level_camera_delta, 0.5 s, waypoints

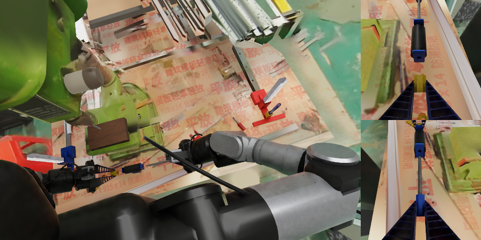R -116 790 70, -74 65 -15, -20 -1 98, 16. L -373 802 17, 75 65 15, 20 0 -98, 22. Camera 843, -11 95 29, 99 11 0

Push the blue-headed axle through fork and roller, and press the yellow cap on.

R500500500500500500484 L506489501500500500478
